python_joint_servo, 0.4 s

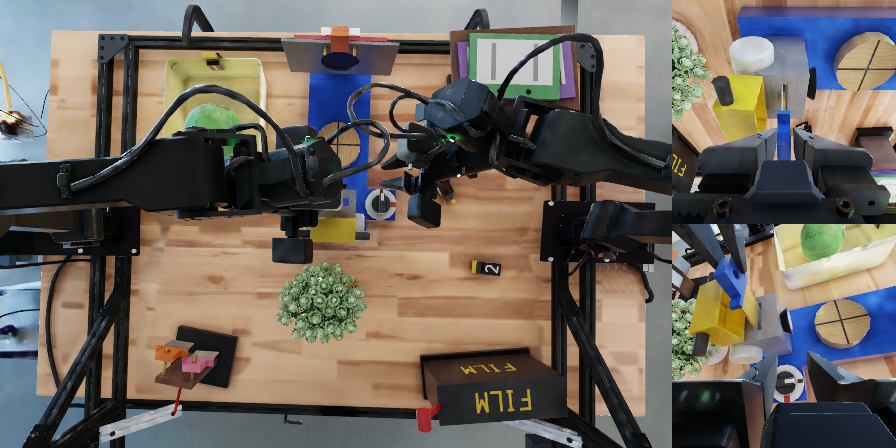R joints -21 84 58 -23 -20 -1, 83 -76 164, -10 69 -71, 96 -11 -24, 24. L joints 6 102 94 -57 2 7, 38 30 191, -1 -43 -90, 100 -2 0, 12. Camera -14 -5 737, 3 2 -100, 2 -100 -2
right.servo_j([-0.358, 1.459, 1.014, -0.410, -0.342, -0.026])
right.gripper.move(0.024)
left.servo_j([0.106, 1.778, 1.649, -0.989, 0.041, 0.114])
left.gripper.move(0.012)

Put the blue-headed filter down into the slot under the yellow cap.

left.servo_j([0.104, 1.836, 1.716, -1.062, 0.032, 0.114])
left.gripper.move(0.000)
